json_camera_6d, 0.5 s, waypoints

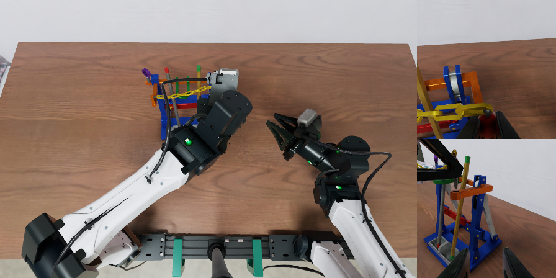R 169 -44 613, -71 -63 31, 70 -67 25, 26. L 40 -113 599, 18 -66 73, 98 14 -11, 12. Camera 796, 1 -34 -94
{"right": {"position": [0.169, -0.044, 0.613], "rotation": [-0.049, -0.393, -0.918, 0.700, -0.669, 0.249], "gripper": 0.026}, "left": {"position": [0.040, -0.113, 0.599], "rotation": [0.028, -0.741, -0.671, 0.984, 0.138, -0.112], "gripper": 0.012}}

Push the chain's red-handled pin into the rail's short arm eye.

{"right": {"position": [0.168, -0.044, 0.613], "rotation": [-0.049, -0.393, -0.918, 0.700, -0.670, 0.249], "gripper": 0.027}, "left": {"position": [0.039, -0.108, 0.606], "rotation": [0.043, -0.750, -0.661, 0.983, 0.149, -0.104], "gripper": 0.000}}
